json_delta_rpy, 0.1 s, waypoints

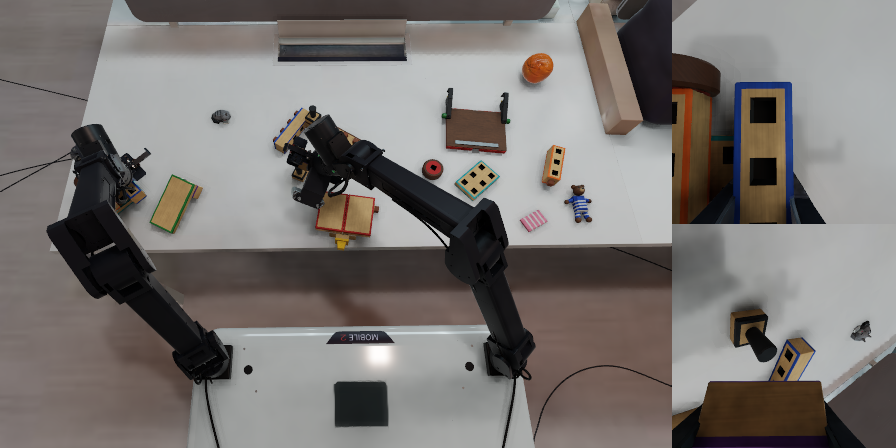R 431 111 91, 44 43 -78, 14 83 54, 63. L 408 552 51, 36 35 -87, 71 -71 1, 31. Camera -42 57 907, 36 -1 -93, -1 -100 1

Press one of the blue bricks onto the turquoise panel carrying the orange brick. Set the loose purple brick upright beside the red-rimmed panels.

{"right": {"position": {"x": -24.3, "y": 20.9, "z": -5.0}, "rotation": {"roll": -8.4, "pitch": -3.7, "yaw": 11.8}, "grip": 0.25}, "left": {"position": {"x": -0.2, "y": 0.1, "z": 0.1}, "rotation": {"roll": -0.1, "pitch": 0.5, "yaw": -0.4}, "grip": 0.00}}
